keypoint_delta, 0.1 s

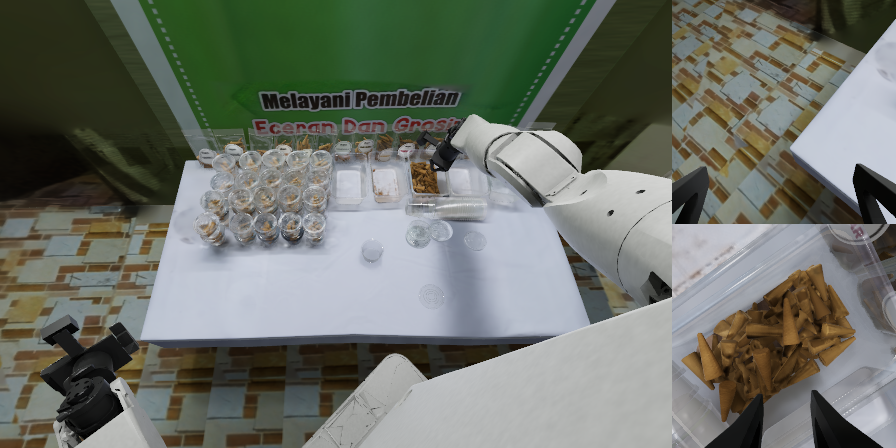R 337 902 737, -14 96 23, 55 -11 83, 29. L -488 691 116, -59 61 53, 74 15 65, 89. Base. Head -43 60. Camera 1021, -1 87 49, 100 1 0

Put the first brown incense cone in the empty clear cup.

R486502513501502493503501502 L500505501498499496504500502 B500500500 E500500
